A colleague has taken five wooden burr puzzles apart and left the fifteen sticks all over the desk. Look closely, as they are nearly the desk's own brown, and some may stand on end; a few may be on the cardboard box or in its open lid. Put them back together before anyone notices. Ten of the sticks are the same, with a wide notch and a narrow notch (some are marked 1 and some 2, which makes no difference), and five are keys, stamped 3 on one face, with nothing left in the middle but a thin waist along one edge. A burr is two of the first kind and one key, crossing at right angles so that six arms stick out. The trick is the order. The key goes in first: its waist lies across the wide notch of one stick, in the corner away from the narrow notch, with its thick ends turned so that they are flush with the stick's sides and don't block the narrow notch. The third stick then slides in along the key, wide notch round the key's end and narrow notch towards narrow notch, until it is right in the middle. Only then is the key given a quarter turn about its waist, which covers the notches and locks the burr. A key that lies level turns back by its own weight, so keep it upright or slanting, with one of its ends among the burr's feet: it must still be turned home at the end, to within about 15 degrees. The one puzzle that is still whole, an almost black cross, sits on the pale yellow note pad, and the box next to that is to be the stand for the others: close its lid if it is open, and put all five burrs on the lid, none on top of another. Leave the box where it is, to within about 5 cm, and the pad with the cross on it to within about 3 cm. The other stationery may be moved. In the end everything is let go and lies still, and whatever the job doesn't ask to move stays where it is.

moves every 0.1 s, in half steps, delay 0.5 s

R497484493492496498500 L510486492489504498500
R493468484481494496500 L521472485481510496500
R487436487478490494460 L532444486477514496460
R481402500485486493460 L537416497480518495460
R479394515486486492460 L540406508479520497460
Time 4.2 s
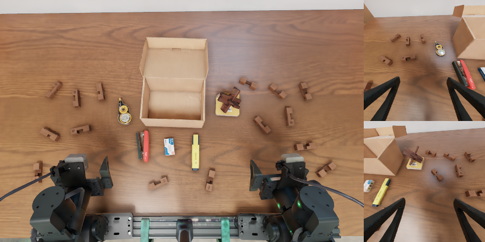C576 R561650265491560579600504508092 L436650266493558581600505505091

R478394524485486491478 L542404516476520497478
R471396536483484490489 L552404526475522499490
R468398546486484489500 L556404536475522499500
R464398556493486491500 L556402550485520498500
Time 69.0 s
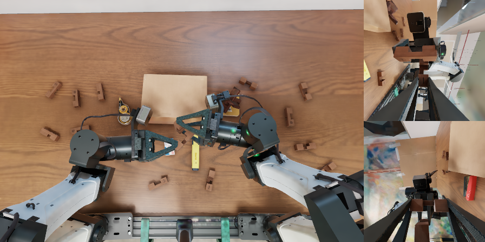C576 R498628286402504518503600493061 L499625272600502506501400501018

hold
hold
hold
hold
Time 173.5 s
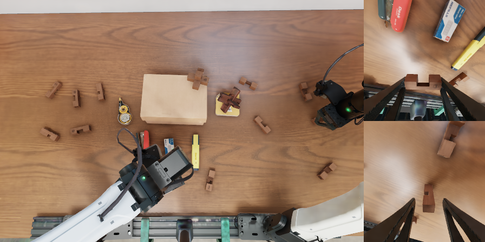C576 R614663298499600498587502550052 L490662251514599501589487543061

R502498501500500500468
R502496501500500500482
R502496501501500498483
R502496501501500498483
R502486501
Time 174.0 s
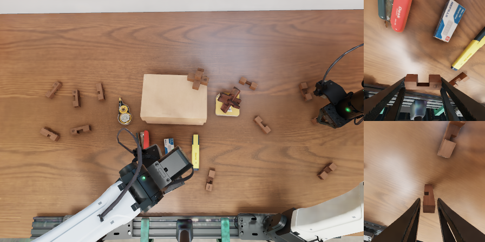C576 R613663298500600498587502550019 L490662251514599501589487543061

R500478500
R501456503
R502434504
R505426534516514496490 L513490510503498495490
R504430559531526495490 L524478522508496491490
R495446562533534499490 L536468533512496484490
R487456564536536503490 L546456544517494480490
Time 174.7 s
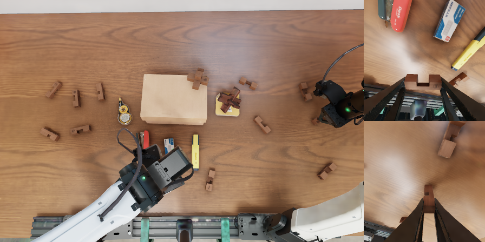C576 R613663297498600496587504550018 L490662251514599501589487543061

R478464564537538508490 L549450550519492476490
R469468559537538513490 L551446552520490475490
R461476549534538518490 L549444555523490474490
R457480544533538522490 L549442555523490474490
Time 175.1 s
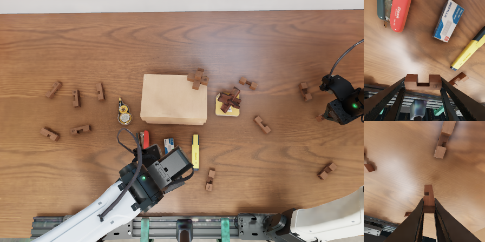C576 R613655301501600503591498542018 L492661252516599503589484542061

R455480543533538527490 L548440557523490474490
R454478542534538530490 L547440558523488474490
R451476543533536531490 L544440559524488472490
R447476538532534533490 L542440558524488472490
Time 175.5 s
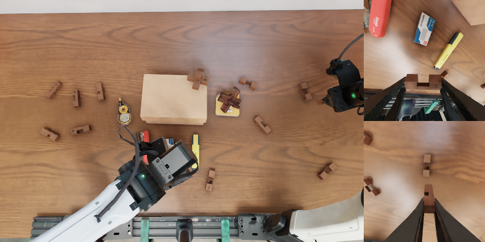C576 R611651311503597523597492524018 L499656259527596511586471543061

R445476537531532537490 L540438557524488472490
R445474533530530539490 L539438556524488472490
R443472529530528544490 L537438555522488471490
R440472527529526545490 L535440554521488473490
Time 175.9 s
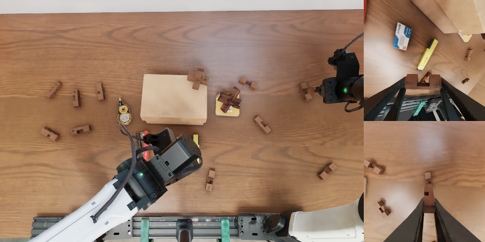C576 R605649319500591540600498505018 L506651266538590522579456542061

R437470523528522547490 L532444552521488473490
R437470520527520549490 L530446551521488473490
R435470515524516549490 L524454549520488475490
R433468511523514551490 L518464544518490478490
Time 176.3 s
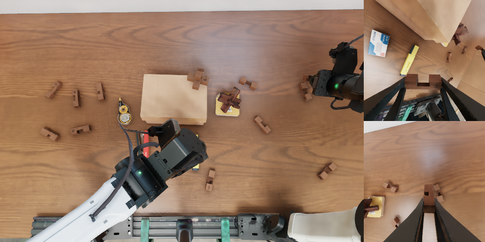C576 R598646326495582557599512490018 L512645274549580533570441539061

R431468505522512553490 L513476540514490480490
R430468500521510555490 L509486536513490482490
R430470493517506557490 L505490534511488481490
R429470490514502558490 L504490533511488481490
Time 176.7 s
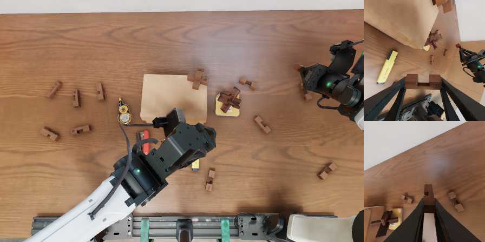C576 R590642330487570571593534483018 L519636281560566545557425533061

R428470484512498558490 L502490532511490481490
R426470479512496558490 L500490531511490481490
R424470471510492557490 L497492528511490481490
R424472464505490557490 L496494526512490479490
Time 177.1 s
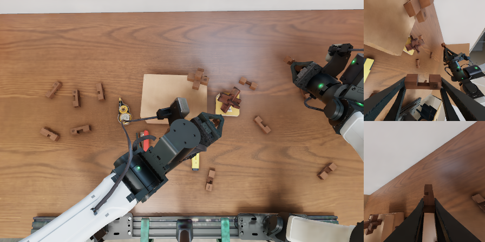C576 R580637332478554581581556485018 L523629288567551554544414526061

R424472459503486558490 L494496525511490481490
R425472455501484557490 L493500524511490481490
R424476447499482556490 L490500520511490481490
R424478440498478555490 L487504518511492481490
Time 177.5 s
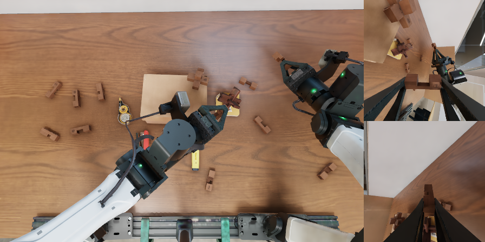C576 R569633330466537586564577492018 L525624293572535560530406518061

R426482437494476552490 L484508516509492482490
R430484434491474550490 L484512516508492484490
R450492451489480538490 L487516511503494490490
R457494455488484532490 L488524509501494494490
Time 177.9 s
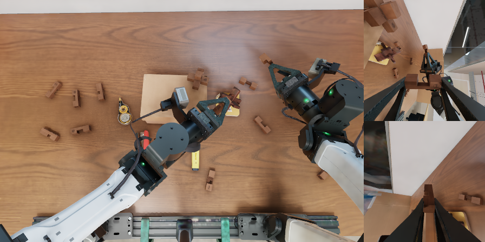C576 R558627324452521585542591501018 L526620296573517566516402508061

R459494459491486527490 L489526510500494496490
R461494460492486525490 L489526510499494495490
R465502469491488518490 L493528512
R468508479490488513490 L496526514
